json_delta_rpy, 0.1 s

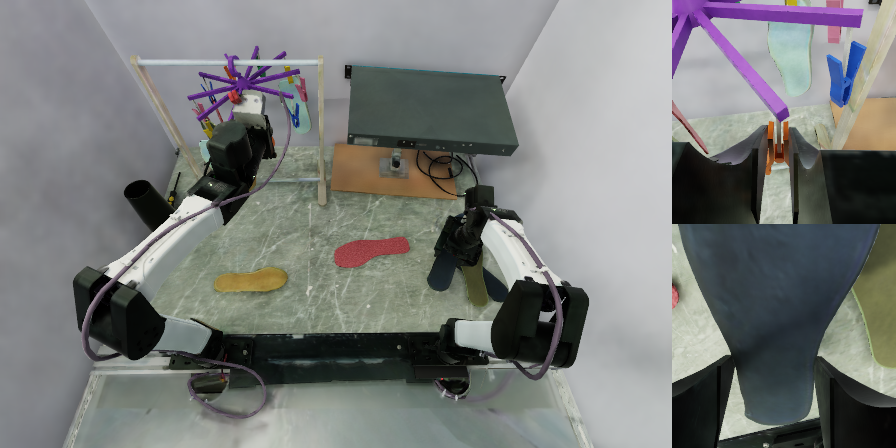R 237 -334 88, 26 -7 -96, -47 -88 -6, 58. L 450 155 353, 99 -14 -4, -14 -99 -1, 14. Camera -123 6 856, 52 -3 -85, -2 -100 2

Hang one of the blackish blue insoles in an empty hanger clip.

{"right": {"position": {"x": 1.9, "y": 11.8, "z": 2.8}, "rotation": {"roll": 0.3, "pitch": -1.7, "yaw": 1.8}, "grip": 0.20}, "left": {"position": {"x": -2.8, "y": 5.5, "z": 1.0}, "rotation": {"roll": -0.1, "pitch": 0.2, "yaw": -2.4}, "grip": 0.00}}
